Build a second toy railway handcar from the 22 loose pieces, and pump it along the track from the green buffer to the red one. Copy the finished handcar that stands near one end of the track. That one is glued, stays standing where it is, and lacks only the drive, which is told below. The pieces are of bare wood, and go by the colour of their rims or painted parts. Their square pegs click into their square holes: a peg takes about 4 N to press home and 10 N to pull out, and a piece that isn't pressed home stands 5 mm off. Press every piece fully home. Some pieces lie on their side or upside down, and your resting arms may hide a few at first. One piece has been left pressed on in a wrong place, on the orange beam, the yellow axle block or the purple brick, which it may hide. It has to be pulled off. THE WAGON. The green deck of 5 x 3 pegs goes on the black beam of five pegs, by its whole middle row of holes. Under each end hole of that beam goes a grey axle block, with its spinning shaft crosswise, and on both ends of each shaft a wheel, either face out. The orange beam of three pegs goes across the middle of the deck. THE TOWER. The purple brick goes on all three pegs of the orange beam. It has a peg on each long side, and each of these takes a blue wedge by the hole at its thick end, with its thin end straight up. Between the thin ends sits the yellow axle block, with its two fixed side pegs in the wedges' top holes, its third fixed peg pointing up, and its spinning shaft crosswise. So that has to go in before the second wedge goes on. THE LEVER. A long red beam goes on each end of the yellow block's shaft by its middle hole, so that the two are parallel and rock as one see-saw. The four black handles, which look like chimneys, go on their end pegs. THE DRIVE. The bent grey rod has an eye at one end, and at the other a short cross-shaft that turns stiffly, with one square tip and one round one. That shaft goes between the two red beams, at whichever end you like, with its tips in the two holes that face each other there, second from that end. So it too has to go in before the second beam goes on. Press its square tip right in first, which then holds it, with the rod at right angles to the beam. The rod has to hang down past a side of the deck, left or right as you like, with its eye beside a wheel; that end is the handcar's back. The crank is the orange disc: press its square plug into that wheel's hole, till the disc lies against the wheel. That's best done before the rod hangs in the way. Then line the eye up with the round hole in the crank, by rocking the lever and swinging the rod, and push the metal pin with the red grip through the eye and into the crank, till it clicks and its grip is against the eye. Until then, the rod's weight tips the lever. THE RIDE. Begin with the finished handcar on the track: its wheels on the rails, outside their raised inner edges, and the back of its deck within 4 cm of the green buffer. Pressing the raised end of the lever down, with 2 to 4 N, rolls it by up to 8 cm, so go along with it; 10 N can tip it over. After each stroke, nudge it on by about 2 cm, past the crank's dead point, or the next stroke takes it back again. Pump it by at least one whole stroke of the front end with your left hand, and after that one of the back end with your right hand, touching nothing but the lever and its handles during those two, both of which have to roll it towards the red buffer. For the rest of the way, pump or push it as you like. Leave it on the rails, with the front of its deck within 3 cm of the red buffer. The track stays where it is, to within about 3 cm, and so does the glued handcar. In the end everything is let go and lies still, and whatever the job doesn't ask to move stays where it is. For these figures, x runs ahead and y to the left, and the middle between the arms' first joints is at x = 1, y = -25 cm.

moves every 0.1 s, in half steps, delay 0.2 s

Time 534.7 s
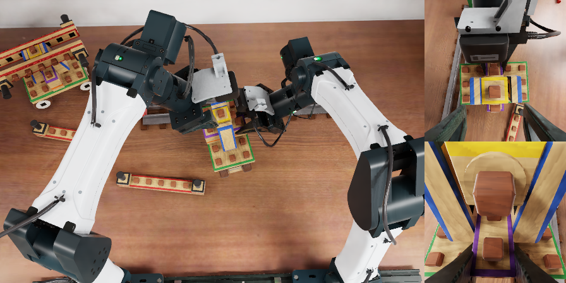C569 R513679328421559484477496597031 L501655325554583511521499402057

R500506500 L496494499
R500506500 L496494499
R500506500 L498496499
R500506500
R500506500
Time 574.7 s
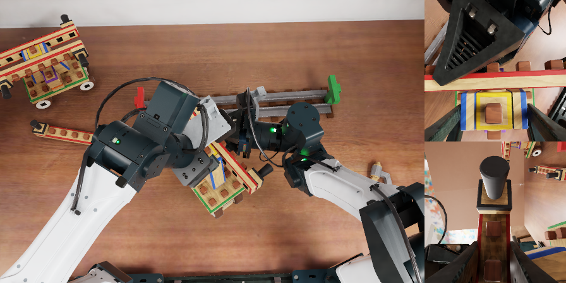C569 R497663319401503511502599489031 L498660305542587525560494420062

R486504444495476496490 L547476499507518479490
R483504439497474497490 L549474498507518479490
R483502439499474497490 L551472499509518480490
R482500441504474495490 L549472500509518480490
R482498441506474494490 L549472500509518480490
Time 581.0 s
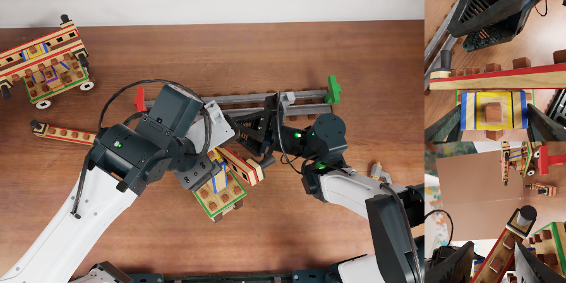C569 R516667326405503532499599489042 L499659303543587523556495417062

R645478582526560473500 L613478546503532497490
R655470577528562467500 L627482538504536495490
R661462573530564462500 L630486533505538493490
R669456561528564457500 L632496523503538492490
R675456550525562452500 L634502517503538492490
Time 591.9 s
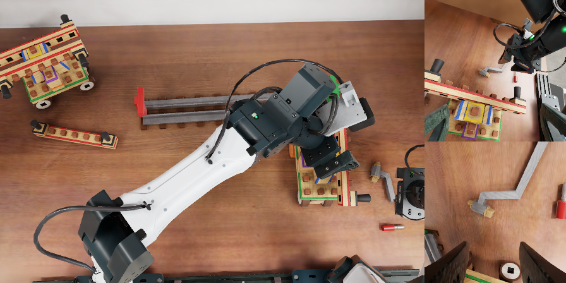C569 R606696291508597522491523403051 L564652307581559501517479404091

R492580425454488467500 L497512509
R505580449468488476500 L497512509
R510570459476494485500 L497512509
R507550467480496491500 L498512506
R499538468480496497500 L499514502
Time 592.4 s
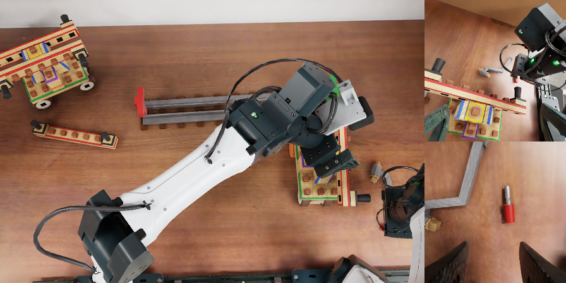C569 R605705282524597505495506400051 L563652308581559502518478404091

R495528471484496499500 L500514500
R495526473485496499500 L500514500
R495526473485496499500 L500514500
R494526475485496499500 L500514500
R496520480487498500500 L500512500
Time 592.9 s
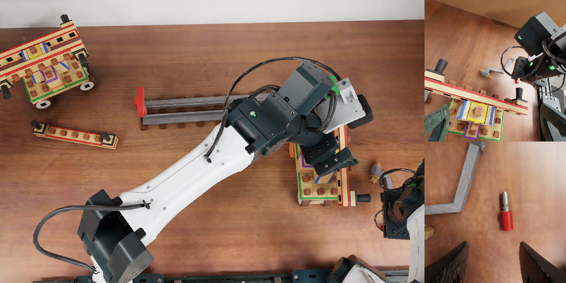C569 R605708281525597502495504400051 L563652308581559502518478404091

R498512487492498499500 L500510500
R500506494 L500508500
R499504497 L500508500
L502504501
hold
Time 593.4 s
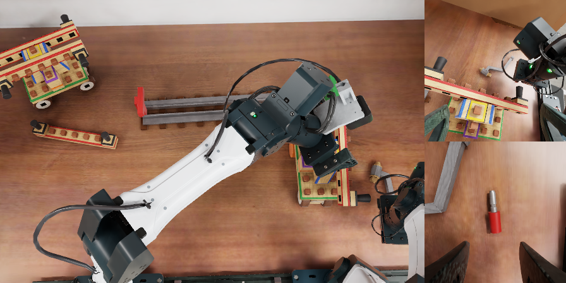C569 R605710278525597497496498400051 L563653308581559502518478404091

hold
hold
hold
hold
hold
hold
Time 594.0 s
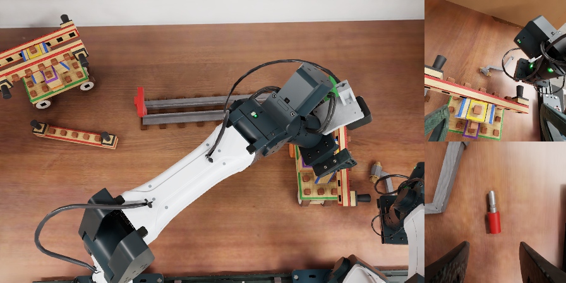C569 R605710278525597497497498400051 L563654308580560502519478404091

hold
R506514500500490500500
R513526498500482500500
R508524494497482503500
R505524491496486505500
R505522498499490504500
R506524496501492504500
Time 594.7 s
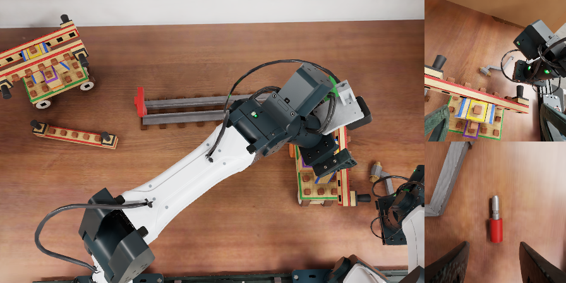C569 R607714278527596499505498400051 L563654308580560502519477404091

R504518495501494504500
R503516497
R503516499
R503516499
R503514497
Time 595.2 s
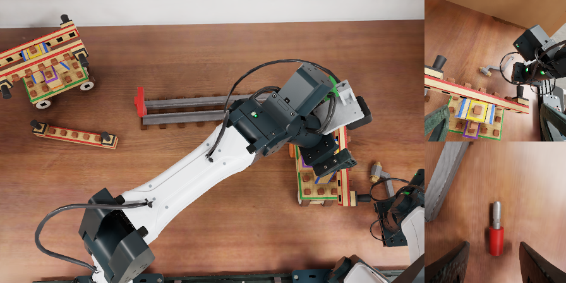C569 R608718279526596500509498400051 L563654308580559502519478404091

R503512497
R501508496
R499506497
R501502498
hold
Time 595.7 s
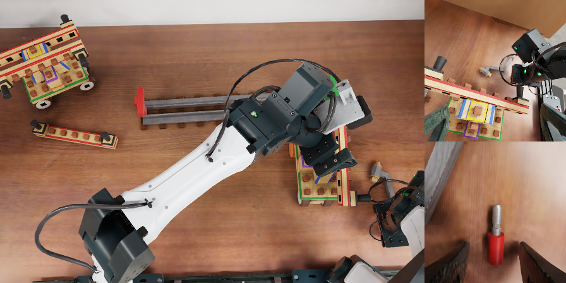C569 R608720278526597500510497401051 L563654308581559502518478404091

hold
R500500500501502503460
R500500500502502501460
R500500500502502501470
R500500500502502501486
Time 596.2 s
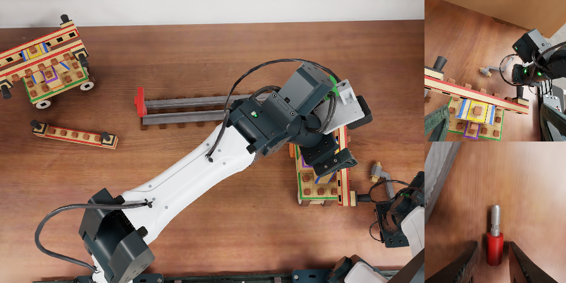C569 R608720278525597500509497400014 L563654308581559502518478404091

R500500500502502501487
R500500500500502500487
R500500500500502500487
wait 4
R500470500 L483502526500494500500
R500440500 L467502552500488500500
R509388524505494498490 L434502593500476500500
R527346562514488490490 L412502618500470500500
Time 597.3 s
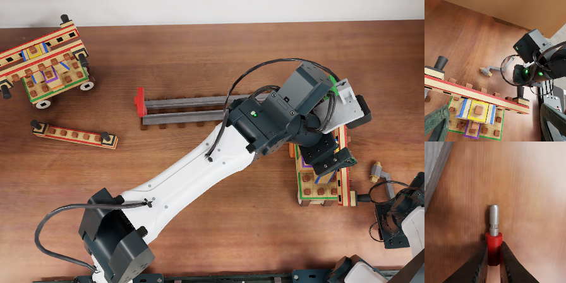C569 R605719274520598494509492401014 L562654311580559504521478405091

R525328591517478487490 L395502626498466499500
R511330601515470488490 L387502624498464499500
R493336606512462491490 L381502615498466499500
R481342603510460495490 L378502608500466500500
R460352603508454496490 L370502601500466500500
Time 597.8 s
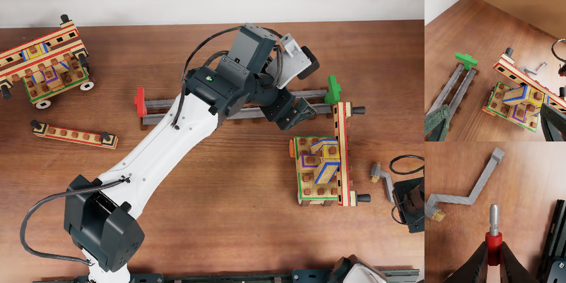C569 R607688287523597500521496402014 L540654338577560524545478413091

R445356604508448496490 L365502595500466500500
R421372604510442497490 L360502587500466500500
R406384605510438497490 L356502579500466500500
R384412602507432498490 L351502569500466500500
R370434599507430498490 L349502564500466500500
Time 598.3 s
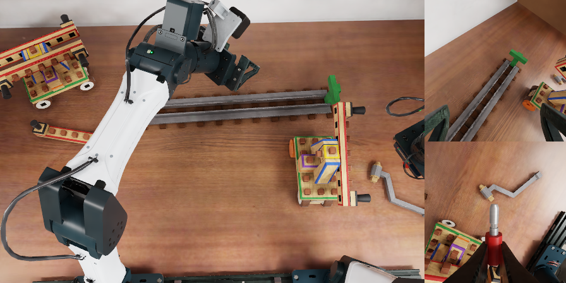C569 R595661307521597509553497415014 L510654360567560544567477429091

R357468588504430499490 L351502552500468500500
R350488579504432499490 L356502543500468500500
R345514567504436499490 L377502531500474500500
R345528562504440499490 L395502521500478500500
R346546546504444501490 L439500511500488500500
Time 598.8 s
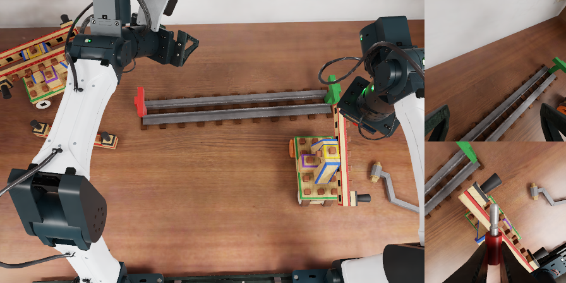C569 R566657325514597519585498448014 L478655372554560559582477448091

R349558538504448501490 L473500503
R356576518502450501490
R363600499497452497490
R371616482493454495490
R378622472493456495490
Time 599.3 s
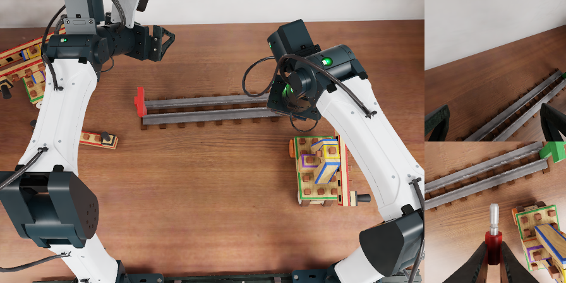C569 R535671334505596527598501480014 L470655373550560562585477453091

R390628457495458496490
R399634448496460494490
R419634440496464494490
R434632439496468494490
R463618449496476494490
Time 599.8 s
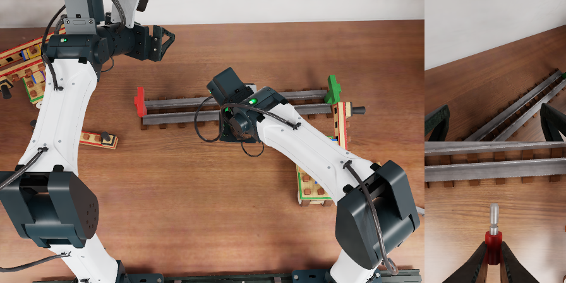C569 R512698328498596527600501506014 L470655373550560562585477453091

R477604462496482494490
R490578475496488494490
R493558483497492497490
R492532487499492497490
R491516488499492497490
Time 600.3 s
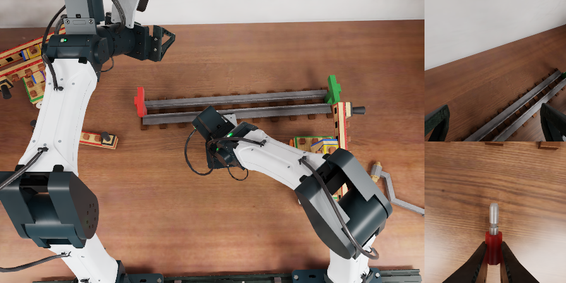C569 R508719323497597526599499514014 L470655373551560562585477453091

R491508488499494497490
R491506490499494497490
R491506490499494497490
R489506490499494497490
R492502493
R495500496
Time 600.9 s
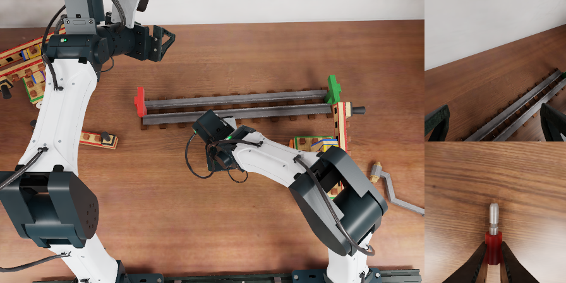C569 R507720322498597525599499515014 L470655373551560562585477452091

hold
hold
hold
hold
R498500499500500500528 L500500500500500500477
R498500499500500500528 L500500500500500500477
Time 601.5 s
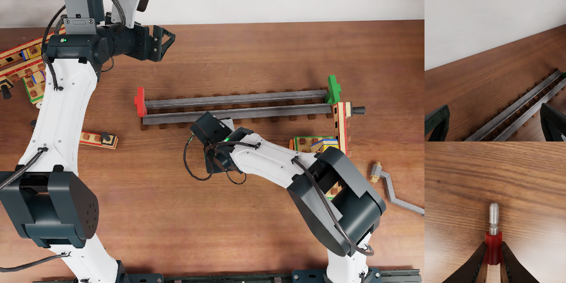C569 R507720321497597525599498517014 L470655373551560562585477452091

R499500502500500500520 L500500500500500500488
R499494504
R499494504
R499494504
R501466496 L487520494488486498500
R502436488 L472538488478472497500
R497380497507502509500 L447564458462446493500
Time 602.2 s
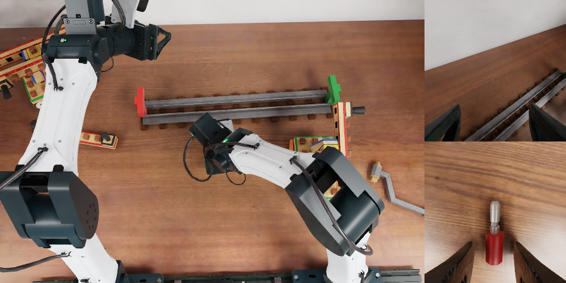C569 R507721320499597523598497517040 L470655373551560562585477453068

R487330512517504519500 L426588428448426492500
R486294546527512531500 L405594401443408493500
R499290559530518536500 L397578394448398497500
R531308564528526535500 L389576398455390501500
R562322566522532533500 L386584403456384504500
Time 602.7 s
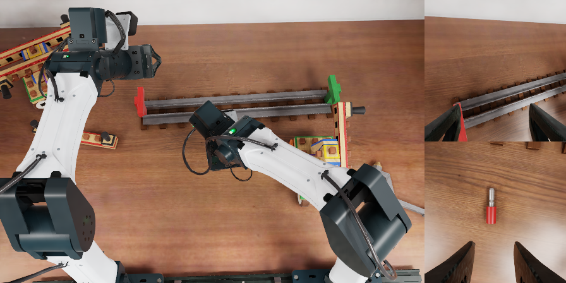C569 R508695320495596527599500517040 L459672360530579554594467497068

R591334561519538530500 L382592408461380510500
R604342555519540530500 L381594410463378515500
R624360545515546529500 L383582417472376524500
R637376537514548528500 L383574423479376531500
R652398525508554526500 L387578435483380536500
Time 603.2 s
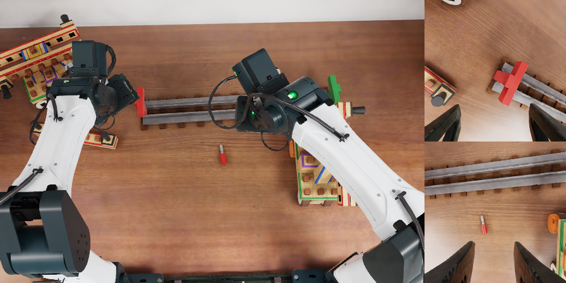C569 R527668332490593537599513492040 L441689345493592538574480564068

R658414515506556525500 L388586444486386542500
R661430501504558525500 L400588459491410539500
R662440491502560524500 L407580474499434534500
R661454476500562525500 L425562484503460527500
R660462467500564525500 L442554478498476518500
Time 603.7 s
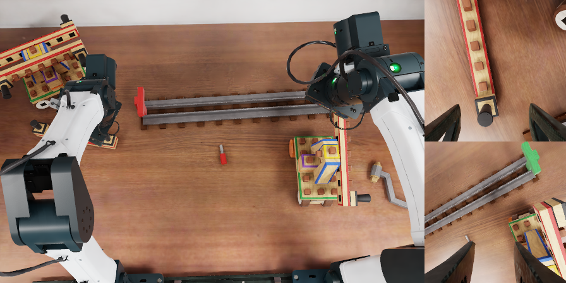C569 R562657335496593536586521453040 L424704339460590515528496596068

R654474452499564527500 L464540470494486513500
R651482444498566529500 L478528471492490510500
R642496433496568530500 L486518474492492510500
R637508429495570532500 L488516475495492509500
R626532423491570537500 L487516476495494509500
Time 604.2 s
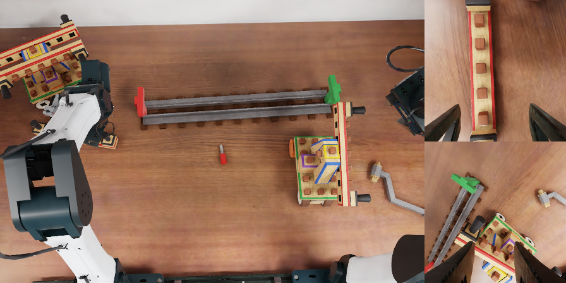C569 R597657324497596528550526417040 L418709340456589514520495598068

R621552421490570541500 L488516475495494509500
R603578417486566546500 L490512480495494507500
R588598412485562550500 L491506488496496505500
R562624414481556555500 L496502494
R543638418482550557500 L498502495
